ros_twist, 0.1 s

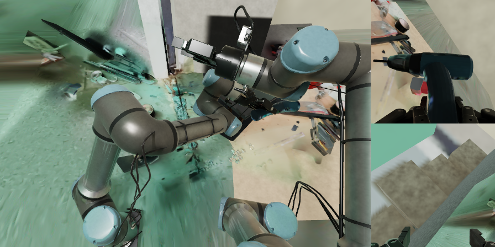R 353 27 663, 41 91 10, 66 -22 -72, 87. L 414 -357 297, -25 -87 -43, -60 -21 78, 42. Camera -103 12 963, 57 0 -82, -2 -100 -1

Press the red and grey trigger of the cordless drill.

right_twist: {linear: {x: 0.000, y: 0.000, z: 0.000}, angular: {x: 0.00, y: 0.00, z: 0.00}}
right_gripper: {position: 0.087}
left_twist: {linear: {x: -0.249, y: -0.094, z: -0.100}, angular: {x: 0.17, y: -0.66, z: -0.59}}
left_gripper: {position: 0.001}
